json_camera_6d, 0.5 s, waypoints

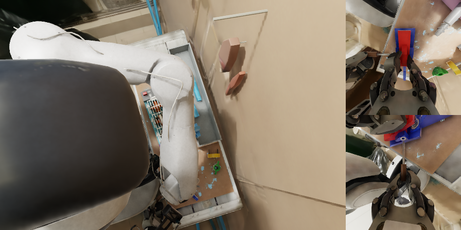R -65 340 989, 7 -59 81, 63 65 42, 14. L 8 245 982, -5 18 98, 67 -72 17, 12. Camera 1056, 0 -19 -98
{"right": {"position": [-0.065, 0.340, 0.989], "rotation": [0.776, -0.478, -0.411, 0.628, 0.652, 0.425], "gripper": 0.014}, "left": {"position": [0.008, 0.245, 0.982], "rotation": [-0.740, -0.667, 0.087, 0.671, -0.722, 0.170], "gripper": 0.012}}

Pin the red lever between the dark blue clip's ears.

{"right": {"position": [-0.059, 0.332, 0.990], "rotation": [0.774, -0.473, -0.420, 0.628, 0.654, 0.421], "gripper": 0.000}, "left": {"position": [0.007, 0.245, 0.982], "rotation": [-0.739, -0.668, 0.090, 0.672, -0.720, 0.171], "gripper": 0.000}}
